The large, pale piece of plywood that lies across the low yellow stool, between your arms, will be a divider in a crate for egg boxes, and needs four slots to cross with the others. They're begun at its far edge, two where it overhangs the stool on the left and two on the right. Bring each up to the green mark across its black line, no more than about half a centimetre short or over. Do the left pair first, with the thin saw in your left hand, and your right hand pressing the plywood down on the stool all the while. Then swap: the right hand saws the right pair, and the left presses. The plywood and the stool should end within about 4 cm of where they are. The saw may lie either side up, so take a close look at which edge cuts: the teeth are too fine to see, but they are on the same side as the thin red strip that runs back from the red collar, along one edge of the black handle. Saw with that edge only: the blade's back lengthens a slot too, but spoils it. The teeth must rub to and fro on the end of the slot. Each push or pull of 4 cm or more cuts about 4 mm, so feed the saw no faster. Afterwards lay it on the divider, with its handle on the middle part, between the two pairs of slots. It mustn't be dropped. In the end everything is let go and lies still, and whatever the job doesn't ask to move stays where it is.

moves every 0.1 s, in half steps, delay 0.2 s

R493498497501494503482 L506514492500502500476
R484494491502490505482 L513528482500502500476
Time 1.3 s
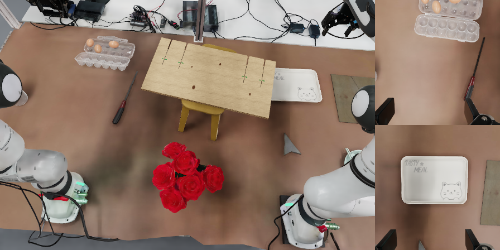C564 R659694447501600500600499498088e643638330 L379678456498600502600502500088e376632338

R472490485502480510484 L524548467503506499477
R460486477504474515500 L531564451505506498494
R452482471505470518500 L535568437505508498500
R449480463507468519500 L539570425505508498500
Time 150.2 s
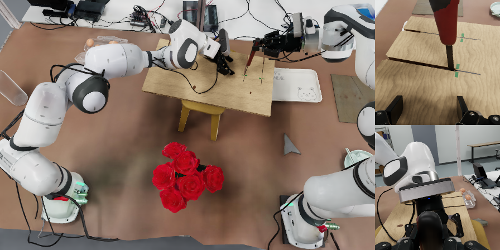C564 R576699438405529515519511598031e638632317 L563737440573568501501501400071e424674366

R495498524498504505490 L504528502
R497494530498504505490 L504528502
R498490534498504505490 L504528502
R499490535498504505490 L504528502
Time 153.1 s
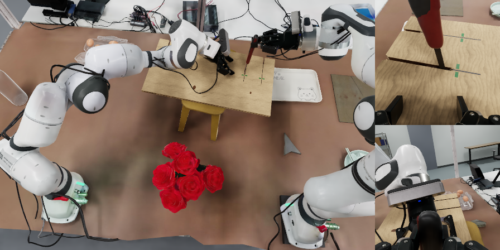C564 R575699442405526517521514597032e638633320 L563737440573568501501501400071e424674366

R499398449520500494490 L504528502
R500396443520500494490 L504528502
R500402438520502494490 L504528502
R504466462509502495490 L504528502
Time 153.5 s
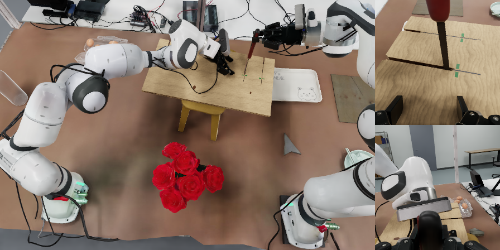C564 R573684439405526519520505598031e637631313 L563737440573568501501501400071e424674366

R510526487497502497490 L504528502
R513558501492502498490 L504528502
R514588513487500499490 L504528502
R513600519485500500490 L504528502
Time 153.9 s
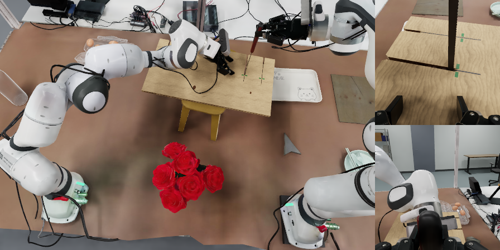C564 R573679436406526520521502598031e637629307 L563737440573568501501501400071e424674366

R513580515489500499490 L504528502
R513584515488500501490 L504528502
R512584512488498501490 L504528502
R513564510493498501490 L504528502
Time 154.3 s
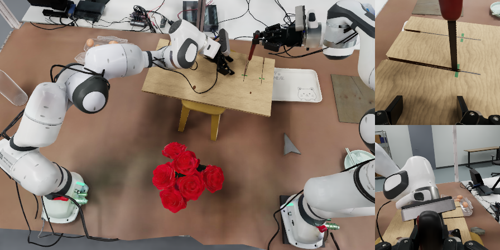C564 R573691438405527518522510597031e637631313 L563737440573568501501501400071e424674366

R511512496503498499490 L504528502
R507458484514498498490 L504528502
R505416474521498497490 L504528502
R505394465524498496490 L504528502
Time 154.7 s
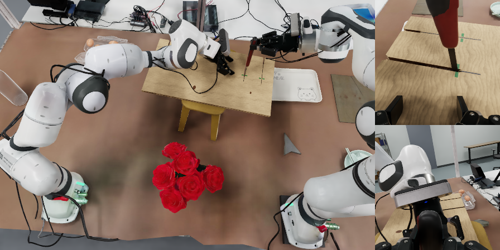C564 R573697439405527517522514597031e638632316 L563737440573568501501501400071e424674366

R503390455525498494490 L504528502
R502394448523498493490 L504528502
R506458468511498494490 L504528502
R511522490499498497490 L504528502
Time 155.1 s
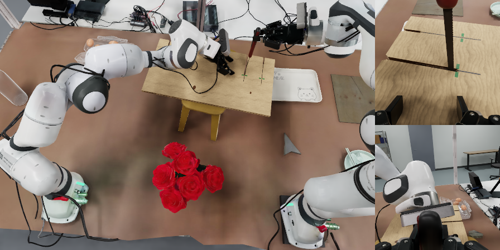C564 R573680437405525520522503598031e637630310 L563737440573568501501501400071e424674366

R513558501493498497490 L504528502
R515590511487498499490 L504528502
R517598516487498500490 L504528502
R516582514489498499490 L504528502
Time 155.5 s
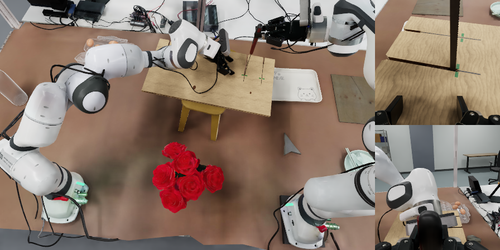C564 R573681437405526520522504598031e637630308 L563737440573568501501501400071e424674366

R515574511492498498490 L504528502
R514560508494498499490 L504528502
R515552507 L504528502
R515538507 L504528502
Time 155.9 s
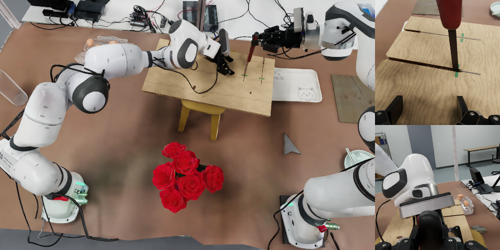C564 R573693438405527518522512597031e637631314 L563737440573568501501501400071e424674366

R514530504500498500490 L504528502
R513526501 L504528502
R515518507 L504528502
R514512513 L504528502
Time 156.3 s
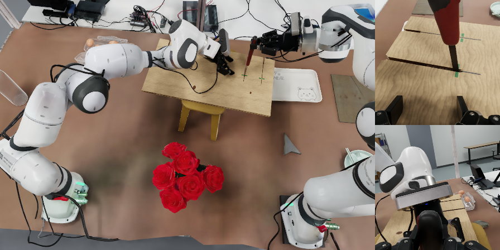C564 R573698439405527517522515596031e638632317 L563737440573568501501501400071e424674366

R516508518 L504528502
R517506521505498498490 L504528502
R518506524505498498490 L504528502
R517506521 L504528502
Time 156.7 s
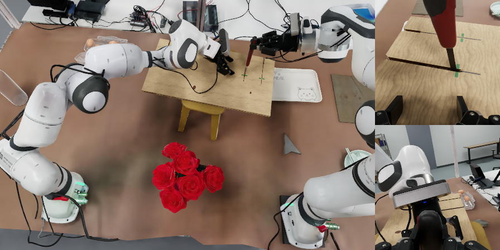C564 R574698441405527517522515596031e638633319 L563737440573568501501501400071e424674366

R517508516 L504528502
R516510509 L504528502
R514510504 L504528502
R514508502 L504528502
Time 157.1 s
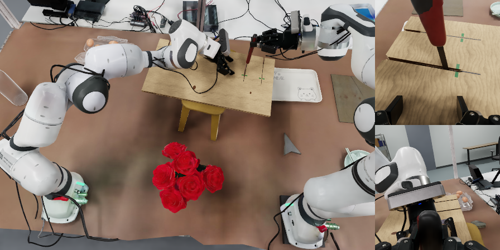C564 R574698443405526518522515596031e638634320 L563737440573568501501501400071e424674366

R513508500 L504528502
R513508500 L504528502
R513508500 L504528502
R512508499 L504528502
R508508497 L504528502
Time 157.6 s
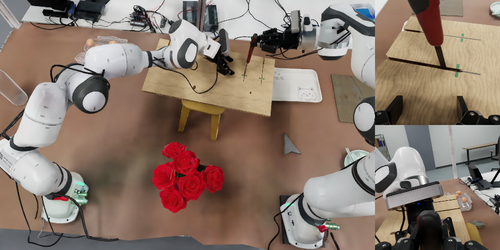C564 R575698444405526518523514596031e638634321 L563737440573568501501501400071e424674366

R505506494 L504528502
R503504493 L504528502
R502504495 L504528502
R502504496 L504528502
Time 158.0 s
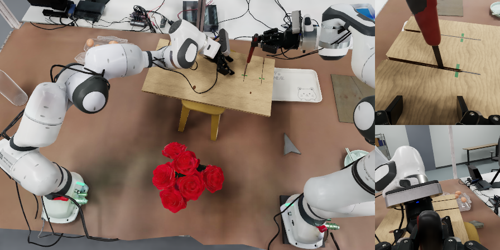C564 R575699444405526518522513597031e638634321 L563737440573568501501501400071e424674366

R502504496 L504528502
L504528502
L504528502
L504528502
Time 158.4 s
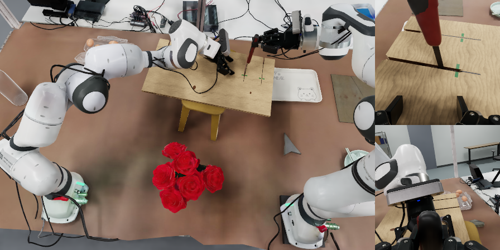C564 R576699443405527517521513597031e639634322 L563737440573568501501501400071e424674366

L504528502
R503500517 L504528502
R506498536 L504528502
R512496565509500500490 L504528502
R517494589519500498490 L504528502
R517494602528500495490 L504528502
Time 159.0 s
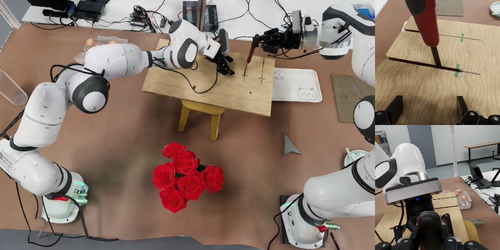C564 R577699446405528517521512597031e639635324 L563737440573568501501501400071e424674366

R515494606536500494490 L504528502
R516496609528500495490 L504528502
R520496610520500496490 L504528502
R514496585510500498490 L504528502
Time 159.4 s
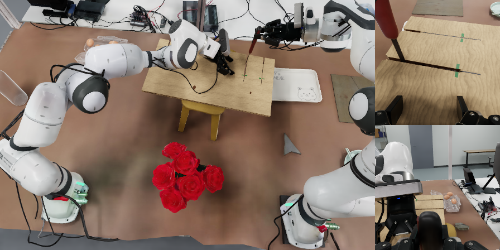C564 R581699458406527520521498598031e641640332 L563737440573568501501501400071e424674366

R535494558507502499490 L504528502
R557490530 L504528502
R559486510 L504528502
R562484493 L504528502
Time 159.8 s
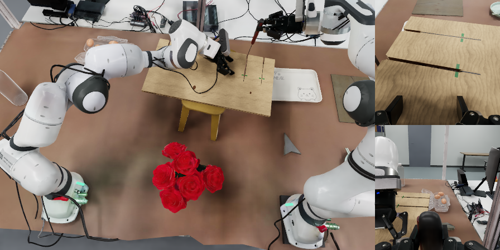C564 R586700468406527522521493597031e643644338 L563737440573568501501501400071e424674366

R553486485 L504528502
R542490480 L504528502
R531490479 L504528502
R517490481 L504528502
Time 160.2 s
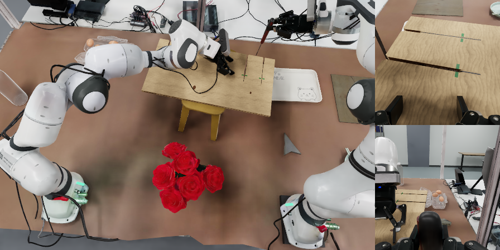C564 R597699468406527523522493597031e646645339 L563737440573568501501501400071e424674366

R505494476 L504528502
R497496472 L504528502
R493498468 L504528502
R492498464 L504528502
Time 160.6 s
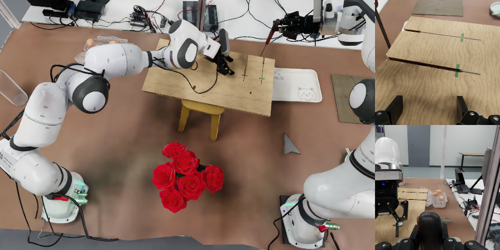C564 R601699467406527522521493597031e647645338 L563737440573568501501501400071e424674366

R494496464 L504528502
R493492462 L504528502
R491488461 L504528502
R491488467 L504528502
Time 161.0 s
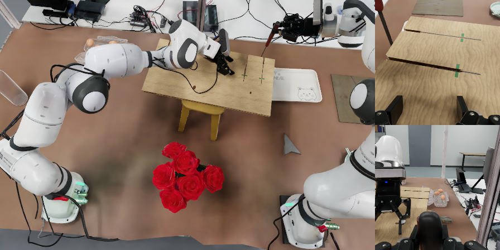C564 R601701465406527522521493598031e647644337 L563737440573568501501501400071e424674366

R491486472 L504528502
R492488479 L504528502
R493488481 L504528502
R492488483 L504528502
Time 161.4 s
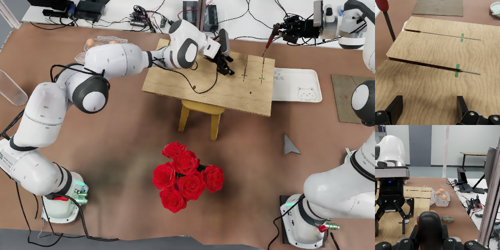C564 R601700462406527522521493598031e647643336 L563737440573568501501501400071e424674366

R492488483 L504528502
R493488486 L504528502
R493490490 L504528502
R494494495 L504528502
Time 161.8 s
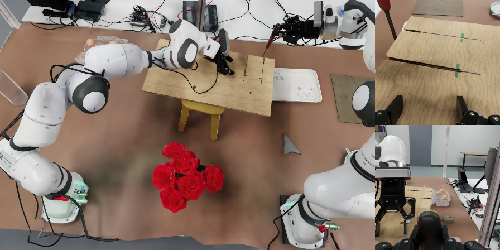C564 R601700461406527522521493598031e646642334 L563737440573568501501501400071e424674366

R493498501 L504528502
R495500506 L504528502
R496500509 L504528502
R499498511 L504528502
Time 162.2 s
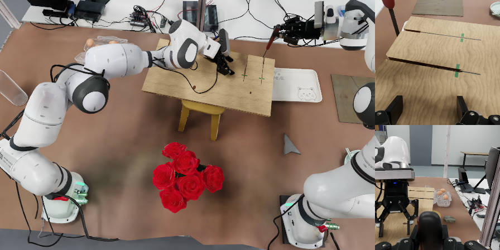C564 R600699459406528522520493598031e646641333 L563737440573568501501501400071e424674366

R499500511 L504528502
R500500509 L504528502
R500502509 L504528502
R501504507 L504528502
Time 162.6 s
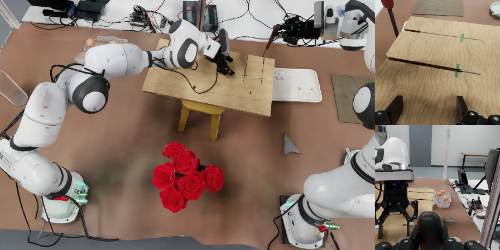C564 R600699459406527522521493597031e646641333 L563737440573568501501501400071e424674366

R501504507 L504528502
R501504507 L504528502
R499502506 L504528502
R500500504 L504528502
R498500504 L504528502
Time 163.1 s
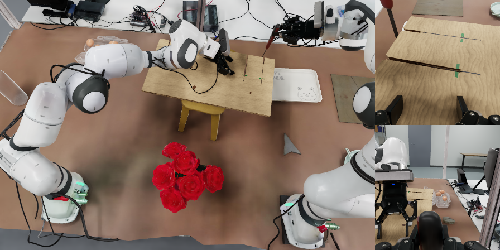C564 R600699460406527523521493597031e646641333 L563737440573568501501501400071e424674366

R498498504 L504528502
R498498504 L504528502
R500498504497498497490 L504528502
R501498503497500492490 L504528502
R501490494499500493490 L504528502
R499484482500498491490 L504528502
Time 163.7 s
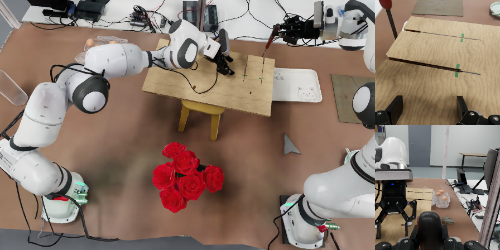C564 R600699461406527523521492597031e646641333 L563737440573568501501501400071e424674366

R498476471499498493490 L504528502
R500470462502498492490 L504528502
R498466455502500492490 L504528502
R497466448502500492490 L504528502
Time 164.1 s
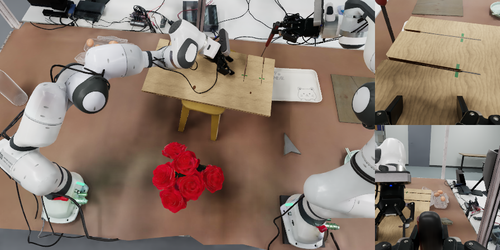C564 R599696461407527523521490597031e645640332 L563737440573568501501501400071e424674366

R495468443502500492490 L504528502
R494472440502500492490 L504528502
R494474440502500492490 L504528502
R493476442502500492490 L504528502
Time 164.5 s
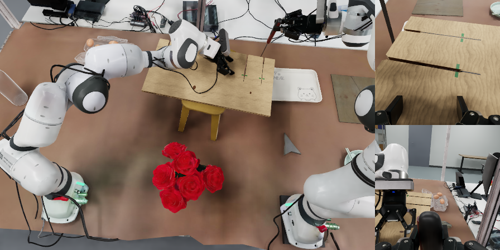C564 R598689458407527524521487597031e644638328 L563737440573568501501501400071e424674366

R494476445502500492490 L504528502
R495476447501500494490 L504528502
R497486454499500493490 L504528502
R500496462498500495490 L504528502
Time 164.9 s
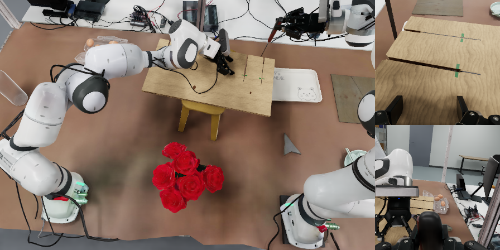C564 R597684454407527524521484597031e643635323 L563737440573568501501501400071e424674366

R500506467496500494490 L504528502
R500510471496500494490 L504528502
R502510472496500494490 L504528502
R501508474496500494490 L504528502
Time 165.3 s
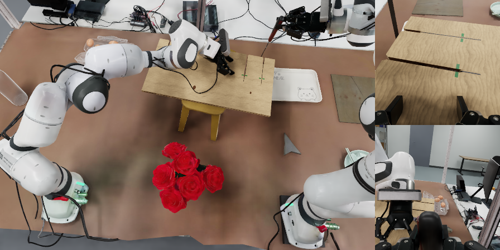C564 R597683453407527525521484596031e643634321 L563737440573568501501501400071e424674366

R503508475496500494490 L504528502
R500506476496500494490 L504528502
R500506480 L504528502
R498506486 L504528502
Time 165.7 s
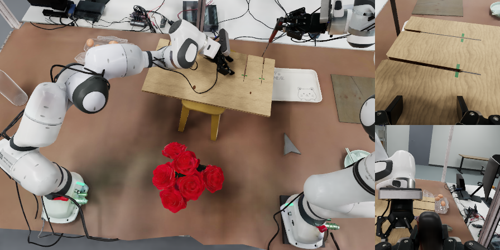C564 R597683451408529525521483596031e642633320 L563737440574568501501501400071e424674367

R499506493 L501528503
R497506497 L501528503
R498504499 L500528504
L500528504
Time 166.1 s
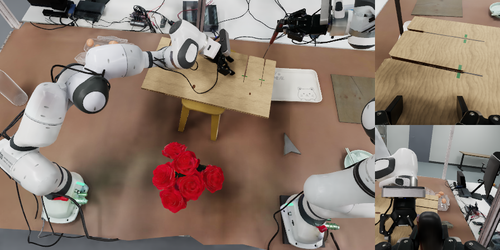C564 R597683449408531525521483596031e642633318 L563737439574567501500501400071e424674367

L498528504
L498528504
L498528504
L498528504
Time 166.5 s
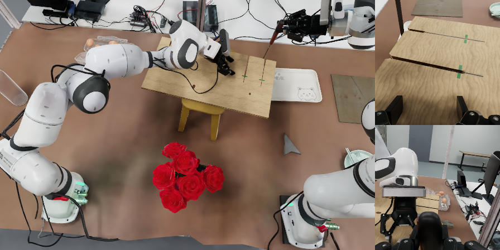C564 R597684449408531525521484596031e642633317 L563737439574567501500501400071e424675367

L498528504
L498528504
L498528504
R500490504502500501490 L498528504
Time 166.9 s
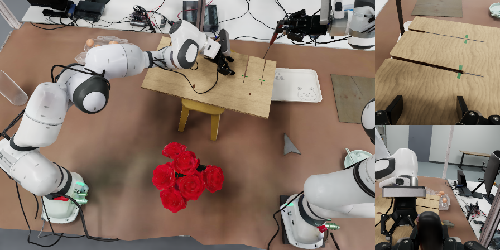C564 R597683449408531525521484596032e642632316 L563737439574567501500501400071e424675367

R501480507506502501490 L498528504
R503456503512504499490 L498528504
R503430499519508498490 L498528504
R498400471526508496490 L498528504
R498376446531508494490 L498528504
R497364424536510494490 L498528504
R498364409538510493490 L498528504
R481382412536510494490 L498528504
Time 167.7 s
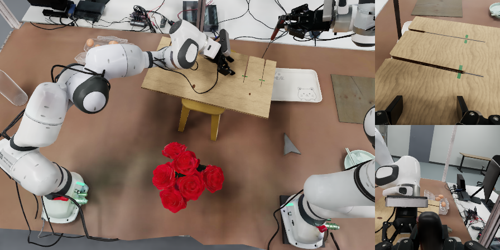C564 R595671444409530527520477595032e640630308 L563737439574567501500501400071e424675367

R462402423531510494490 L498528504
R440436453523510497490 L498528504
R426462479518510499490 L498528504
R419476498514510504490 L498528504
